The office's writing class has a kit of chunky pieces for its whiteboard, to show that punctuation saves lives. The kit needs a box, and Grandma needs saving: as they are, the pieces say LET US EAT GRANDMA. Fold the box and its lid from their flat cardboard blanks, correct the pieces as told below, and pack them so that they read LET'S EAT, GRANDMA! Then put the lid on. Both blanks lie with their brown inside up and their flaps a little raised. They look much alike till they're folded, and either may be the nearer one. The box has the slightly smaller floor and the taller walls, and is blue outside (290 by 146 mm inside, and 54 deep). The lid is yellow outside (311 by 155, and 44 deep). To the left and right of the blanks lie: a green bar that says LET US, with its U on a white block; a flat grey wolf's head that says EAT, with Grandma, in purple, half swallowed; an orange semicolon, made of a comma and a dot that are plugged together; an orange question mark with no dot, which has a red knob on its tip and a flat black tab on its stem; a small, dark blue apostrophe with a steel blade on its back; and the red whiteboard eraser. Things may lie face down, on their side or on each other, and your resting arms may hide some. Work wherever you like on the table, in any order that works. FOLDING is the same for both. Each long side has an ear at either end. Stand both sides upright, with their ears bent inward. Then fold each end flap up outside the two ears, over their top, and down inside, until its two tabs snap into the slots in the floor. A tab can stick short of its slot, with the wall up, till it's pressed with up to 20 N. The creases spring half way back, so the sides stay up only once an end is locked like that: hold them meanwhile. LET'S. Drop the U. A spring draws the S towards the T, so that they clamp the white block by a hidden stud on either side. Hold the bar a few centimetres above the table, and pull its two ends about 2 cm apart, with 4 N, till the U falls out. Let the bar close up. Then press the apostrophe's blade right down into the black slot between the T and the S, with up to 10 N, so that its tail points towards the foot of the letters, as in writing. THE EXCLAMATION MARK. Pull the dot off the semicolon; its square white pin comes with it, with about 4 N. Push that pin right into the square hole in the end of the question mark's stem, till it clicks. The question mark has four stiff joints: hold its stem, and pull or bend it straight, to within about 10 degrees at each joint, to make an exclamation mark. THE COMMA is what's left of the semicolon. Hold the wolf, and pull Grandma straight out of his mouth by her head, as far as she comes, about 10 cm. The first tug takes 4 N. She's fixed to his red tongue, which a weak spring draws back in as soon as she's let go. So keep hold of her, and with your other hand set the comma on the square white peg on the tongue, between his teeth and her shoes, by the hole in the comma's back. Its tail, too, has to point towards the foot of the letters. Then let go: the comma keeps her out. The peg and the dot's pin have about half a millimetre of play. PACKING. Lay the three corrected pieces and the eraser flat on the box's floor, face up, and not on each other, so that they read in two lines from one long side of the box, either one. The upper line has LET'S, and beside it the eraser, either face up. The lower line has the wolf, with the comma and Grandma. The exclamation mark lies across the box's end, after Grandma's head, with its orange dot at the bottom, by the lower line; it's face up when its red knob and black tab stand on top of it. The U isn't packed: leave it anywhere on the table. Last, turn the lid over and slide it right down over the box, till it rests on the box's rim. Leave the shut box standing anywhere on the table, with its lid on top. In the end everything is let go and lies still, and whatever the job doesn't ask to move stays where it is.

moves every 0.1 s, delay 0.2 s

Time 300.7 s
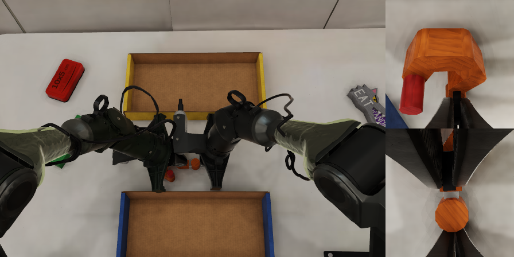C566 R507715319476597499500501600000 L494708319554584500499500600005

R486498498 L510499499
R485498498 L510500499
R485498498 L510500499
R485498498 L510500499
R485498498 L510499499
R485498498 L510500499
R485498498 L510500499
R485498498 L510500499
R485498498 L510500498
R485498498 L510500499
R485498498 L510500499
R485498498 L510500498
R493499499 L505500499
R499499500501500501500 L500500500
R506500501 L496500501
R512500502500501500500 L491501502500500500496
R509500501500501500514 L493500501500499500514
R504498499499501500514 L496500500500499501514
R499498497500500500510 L499500498499499501510
R497498497 L501499498
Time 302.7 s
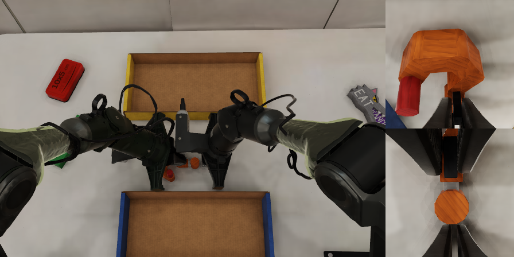C566 R508715319476597499500501600013 L493708319554584501500499600017

R496497497 L502498498
R494497497 L504497498
R499484498 L496485499
R505472499 L487473500
R509462499 L481463500
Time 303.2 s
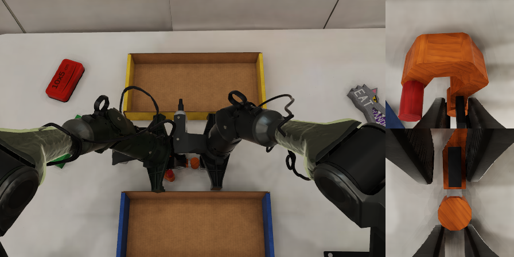C566 R506714319475597500500500600013 L493709319553585500499500600017

R512458499 L478460499
R510471499 L484472497
R509484499 L491483496
R507494499 L497491497
R506497499 L498493497
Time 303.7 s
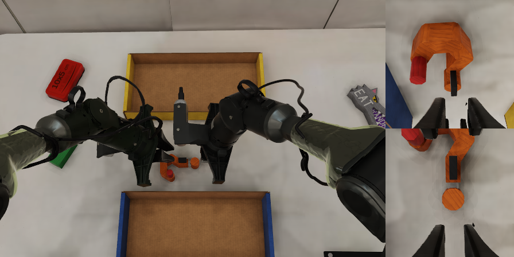C566 R507702319474597500499500600013 L487699319553584501499499600017

R505497499 L499493498
R505497499 L499493497
R505497499 L499493497
R505497499 L499493498
R505497499 L499493498
R504498499 L499493498
R503499499 L499493498
R502500500 L499493498
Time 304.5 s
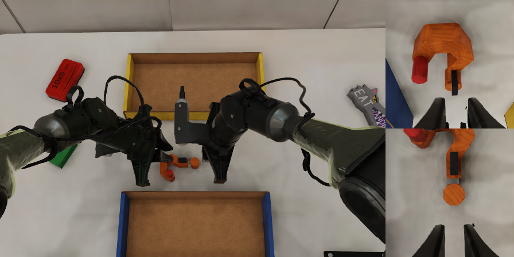C566 R508701319475597500499500600013 L487698319553585501499500600017

L499494498
L499496499
L499498500
hold
hold
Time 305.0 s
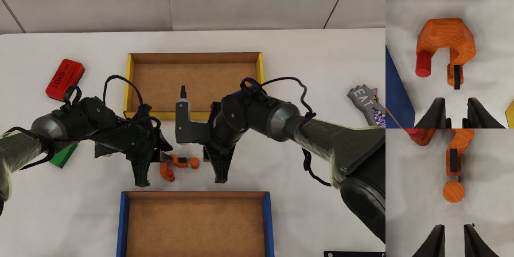C566 R508701319475597500499500600013 L487697319554584500499500600017

R480488500500501501505 L483502491500500490508
R460476500501501502505 L466504482500500481508
R464480499 L472503484501501483500
R480492496 L489500492502501489500
R494502496 L501497498501501495500
R498505498 L502498499
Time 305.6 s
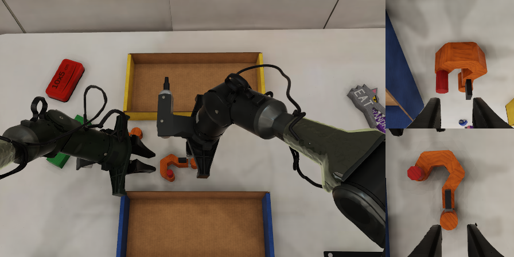C566 R499694319473596502501498600018 L478698315566575500499501600024

R498504499 L501499498
R498504499
R498504499
R498504499
R499504499
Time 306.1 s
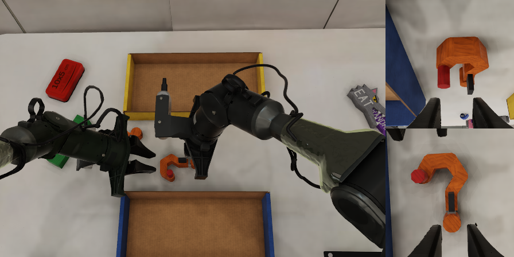C566 R499695319473596501501499600018 L479698314567574500499501600024

R499504500
R499503500
R498502500
R498502500
R499502500
R499502499
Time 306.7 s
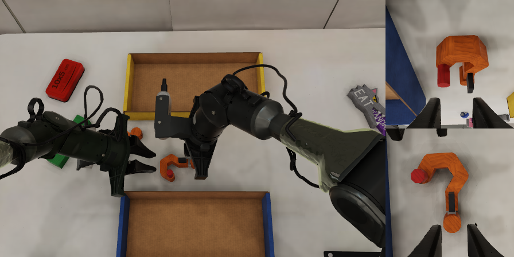C566 R499695319474596501501499600018 L479698314568574500499501600024

R499502499
R499502499
R499502499
R499502500
R499502500
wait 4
R496511499 L507509499
R493519499 L513515498500498500500
R493522498500499500500 L514518499
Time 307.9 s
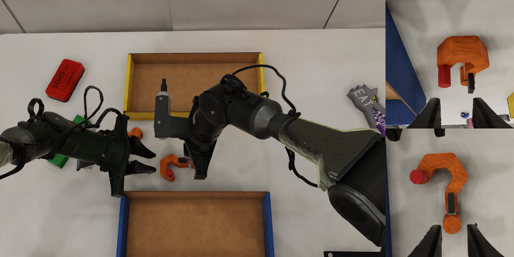C566 R499696319474597501501500600018 L479698314568573500499501600024

R493520499 L512518500
R495518499 L510516501
R496516498 L509514501
R496514498 L507512501
R497513497 L506511501
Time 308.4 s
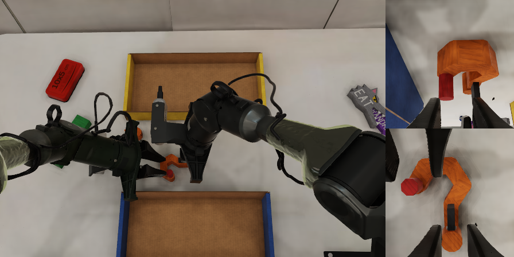C566 R496703320475597501500499600018 L484703314569573501497501600024

R497512497 L506510501
R498509497 L504508501
R497509497 L504508502
R497510497 L505510502
R498508497 L504509501
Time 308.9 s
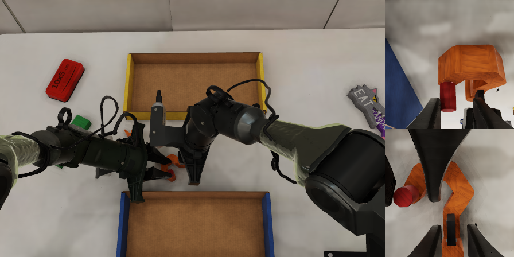C566 R495707320475597501500499600018 L487706313569572501497502600024

R499505497 L502509501
R499503497 L499508502501500503500
R500503497 L500504503
R500503497 L500503502
R500503497 L500503502
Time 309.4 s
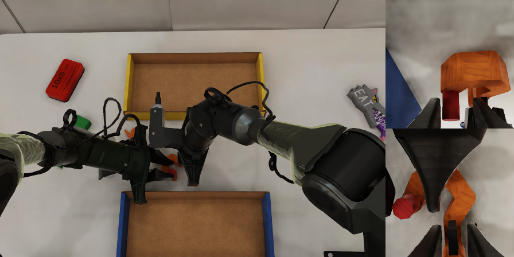C566 R495708320475597501500499600018 L487707313568573501497502600025

R500503497 L500502502
R500503497 L500503502
R499502498 L500503502
L500502502
L500503502
